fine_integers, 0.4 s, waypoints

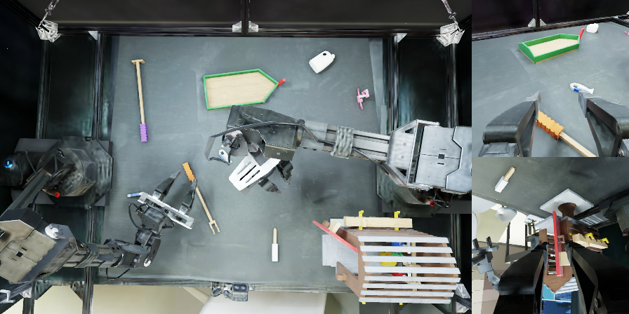R -19 -87 218, -46 -43 -78, 68 -73 0, 18. L -9 148 84, 88 -45 -15, -44 -89 8, 43. Camera -6 -1 870, 7 2 -100, 2 -100 -2
-1924,-8689,21818,25622,10084,-9030,1766,-928,14842,8406,21023,-4173,17783,4271

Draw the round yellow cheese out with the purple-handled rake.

-1946,-8790,22029,25686,10151,-8995,1878,7128,26053,5337,24385,106,19611,4206
